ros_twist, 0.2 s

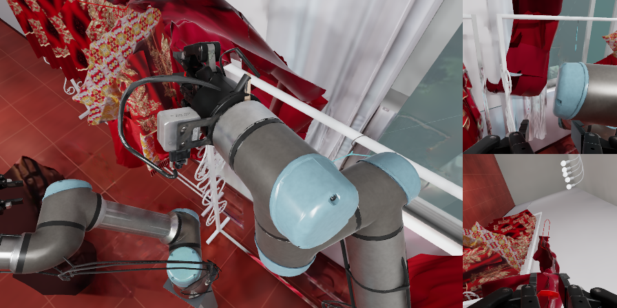R 153 239 2053, 50 84 -20, 34 2 94, 29. L -91 705 1598, 70 -60 -38, -65 -76 0, 54. Camera -127 -2 2360, 48 26 -83, 48 -88 0

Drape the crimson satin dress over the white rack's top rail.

right_twist: {linear: {x: -0.005, y: 0.008, z: 0.001}, angular: {x: 0.00, y: -0.01, z: 0.01}}
right_gripper: {position: 0.000}
left_twist: {linear: {x: 0.000, y: 0.000, z: 0.000}, angular: {x: 0.00, y: 0.00, z: 0.00}}
left_gripper: {position: 0.054}
